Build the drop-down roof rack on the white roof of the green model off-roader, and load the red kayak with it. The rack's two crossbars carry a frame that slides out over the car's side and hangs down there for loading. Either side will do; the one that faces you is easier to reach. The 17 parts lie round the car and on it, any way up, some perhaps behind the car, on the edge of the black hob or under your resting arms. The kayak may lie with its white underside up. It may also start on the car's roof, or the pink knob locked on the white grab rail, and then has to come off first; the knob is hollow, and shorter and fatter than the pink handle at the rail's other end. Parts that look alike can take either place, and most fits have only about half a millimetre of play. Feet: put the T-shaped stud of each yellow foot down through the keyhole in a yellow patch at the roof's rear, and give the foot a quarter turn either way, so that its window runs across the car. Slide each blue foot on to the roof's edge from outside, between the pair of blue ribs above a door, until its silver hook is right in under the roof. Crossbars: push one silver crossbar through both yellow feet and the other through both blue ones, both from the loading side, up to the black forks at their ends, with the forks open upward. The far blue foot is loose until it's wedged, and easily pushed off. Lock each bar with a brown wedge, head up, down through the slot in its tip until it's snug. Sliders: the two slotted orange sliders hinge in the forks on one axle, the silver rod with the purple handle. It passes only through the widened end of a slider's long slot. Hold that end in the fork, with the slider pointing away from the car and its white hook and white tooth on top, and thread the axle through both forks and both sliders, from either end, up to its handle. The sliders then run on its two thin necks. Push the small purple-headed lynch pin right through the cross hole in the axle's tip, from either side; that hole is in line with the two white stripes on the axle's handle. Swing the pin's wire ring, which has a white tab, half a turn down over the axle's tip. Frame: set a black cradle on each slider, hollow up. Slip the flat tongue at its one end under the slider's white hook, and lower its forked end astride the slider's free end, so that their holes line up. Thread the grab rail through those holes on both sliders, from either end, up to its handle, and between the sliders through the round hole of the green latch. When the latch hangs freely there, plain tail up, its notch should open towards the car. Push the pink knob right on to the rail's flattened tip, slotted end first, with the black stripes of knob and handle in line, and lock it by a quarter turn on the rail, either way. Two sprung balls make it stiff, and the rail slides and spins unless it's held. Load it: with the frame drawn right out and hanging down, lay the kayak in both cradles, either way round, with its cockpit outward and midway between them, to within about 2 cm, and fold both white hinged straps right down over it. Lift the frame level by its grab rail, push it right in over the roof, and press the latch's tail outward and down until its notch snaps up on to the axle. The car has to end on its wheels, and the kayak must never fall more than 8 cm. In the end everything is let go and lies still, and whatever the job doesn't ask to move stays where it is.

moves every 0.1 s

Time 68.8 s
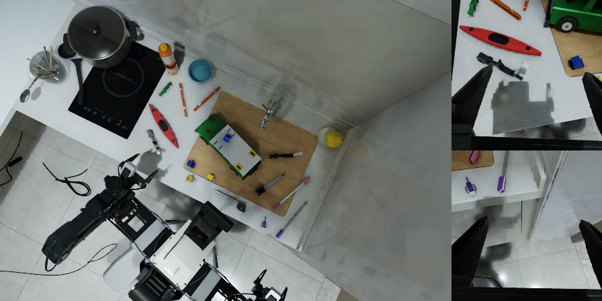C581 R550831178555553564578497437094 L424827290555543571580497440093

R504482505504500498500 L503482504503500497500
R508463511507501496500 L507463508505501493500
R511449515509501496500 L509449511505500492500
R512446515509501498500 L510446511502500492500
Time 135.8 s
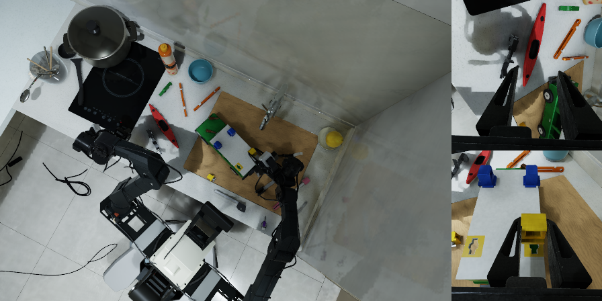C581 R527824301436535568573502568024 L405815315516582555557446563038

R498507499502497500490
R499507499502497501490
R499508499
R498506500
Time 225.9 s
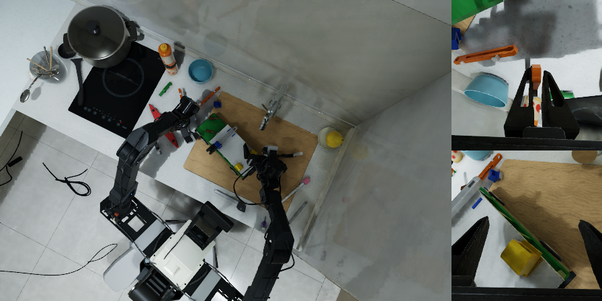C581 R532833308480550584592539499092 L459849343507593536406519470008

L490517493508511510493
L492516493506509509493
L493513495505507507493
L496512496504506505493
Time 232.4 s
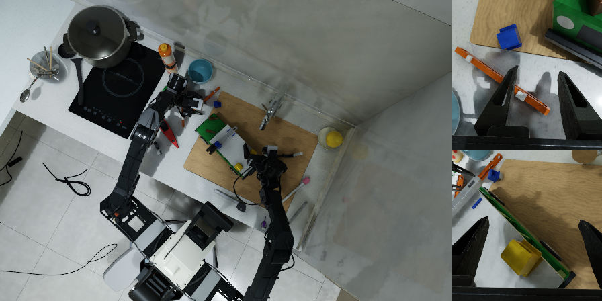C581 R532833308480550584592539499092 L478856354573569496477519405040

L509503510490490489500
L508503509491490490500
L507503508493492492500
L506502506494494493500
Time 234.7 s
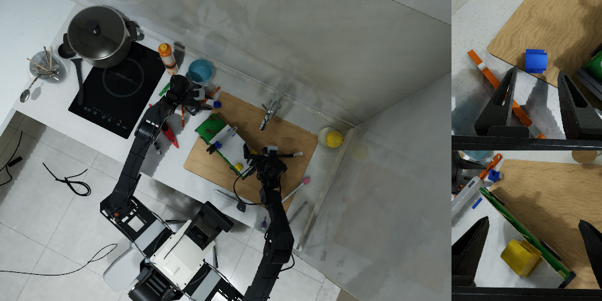C581 R532833308480550584592539499092 L486858360587549501501500400040

L511507499
L508507500
L507506500
L507505500
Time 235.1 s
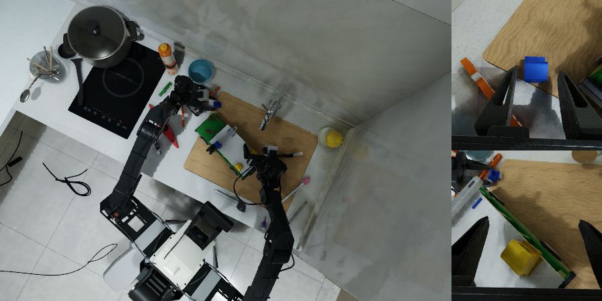C581 R532833308480550584592539499092 L490860360587550501501500400040

L504504500
L504504500
L505504500
L505503500
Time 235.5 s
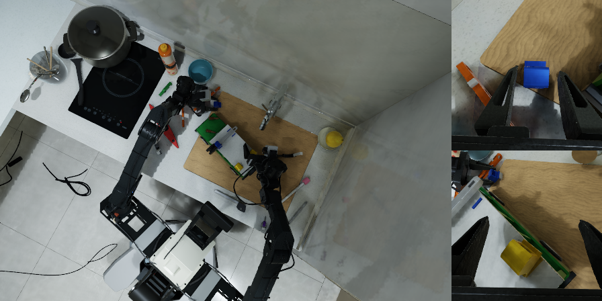C581 R532833308480550584592539499092 L492861360587550501501500400040

L502502500500499501460
L500501500500499501460
L500500499500500500476
L500501499500500500477
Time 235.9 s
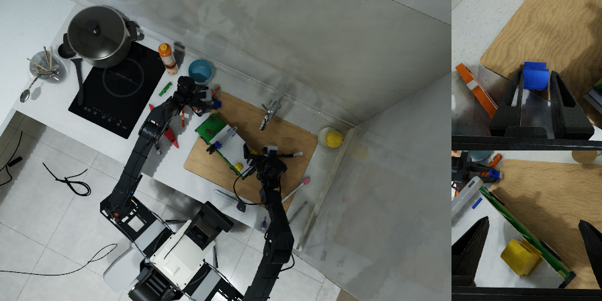C581 R532833308480550584592539499092 L492861360587550501501501400024

L500501499499500500477
hold
hold
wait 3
R500492496503498504500 L497488500
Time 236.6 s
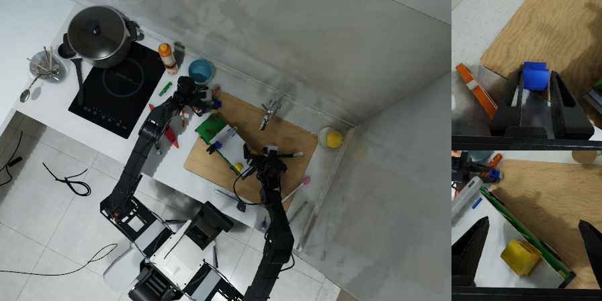C581 R532833308479549584592540500092 L492861360586550501501500400024

R501485492508495508500 L495476500
R504486490510495509500 L501466496501496503490
R506491490509496508500 L509460493501491505490
R503497491507496507500 L514459487500492503490
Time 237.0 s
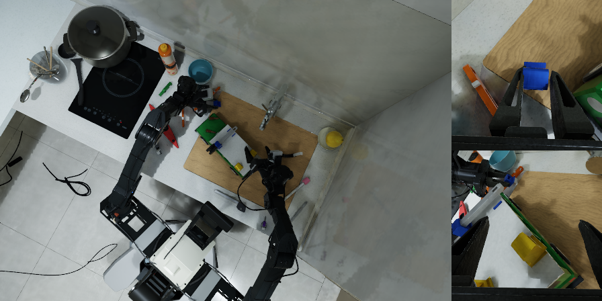C581 R532828305467535588586550512092 L493853358583556507510497401024

R502500491507495507500 L518461483500491504490
R501502490508495508500 L517465482499488506490
R502503492506497506500 L516470483500492504490
R502505491507496507500 L517470483500491504490
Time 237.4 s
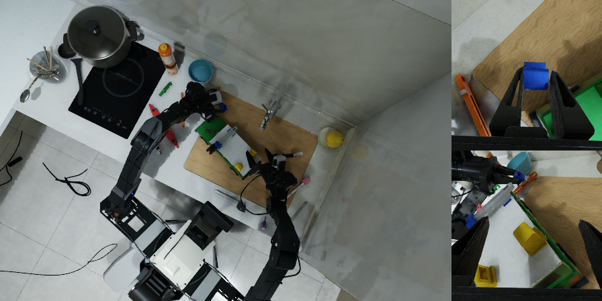C581 R532827302458521588579557524092 L499843351575563517526495404024

R501504490510494509500 L518472483498486506490
R502509492506496506500 L517475484499492503490
R501515492505496506500 L518473484500492503490
R500512490509494509500 L518476484499486507490
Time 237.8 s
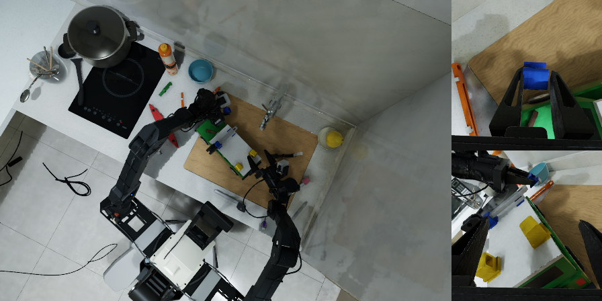C581 R533827298450504587570561538092 L504837345564572528544496411024

R501512493505496506500 L518480484499493503490
R501522492504496506500 L519481484499493503490
R499521491507495508500 L515486485498487507490
R500522494505497505500 L518487484498493503490
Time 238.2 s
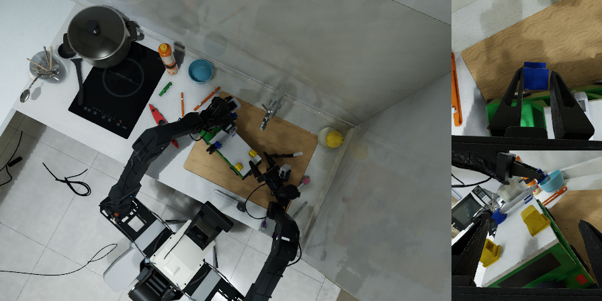C581 R534831295445490583561563548092 L511830338554576535557497418024

R499519497 L515494487498494504490
R499507499 L511498490498491506490
L516498487498493504490
L513499489499494503490
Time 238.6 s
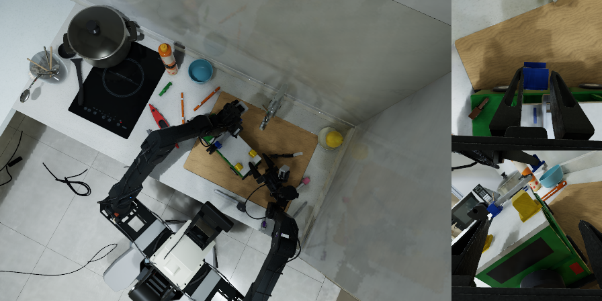C581 R533835295445490583560564548092 L515828334545581538566499425024

L508501494499497502490
L505505496
L502507499500499501490
L501507499500498501490
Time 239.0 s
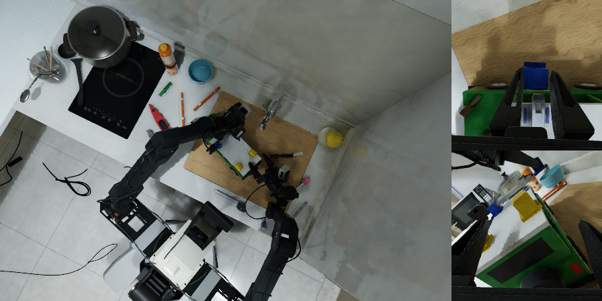C581 R533835295445490583560564548092 L516830332542582538568500427024

L502507498
L502507498500498500490
L502506498
L502503500
